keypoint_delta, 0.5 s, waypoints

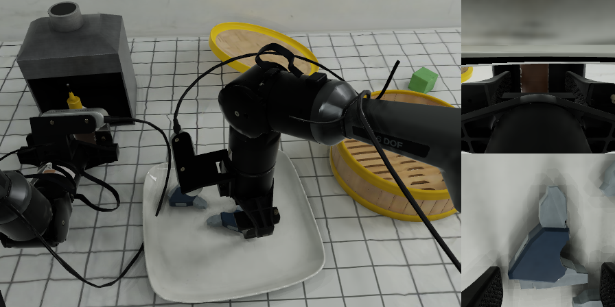R 14 502 350, -4 100 6, -24 -7 97, 59. L -249 488 507, -3 22 97, -100 0 -3, 74. Camera 527, -1 74 68, 100 1 0

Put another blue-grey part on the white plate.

R557446521504503521493495508 L500499500497502500506501499
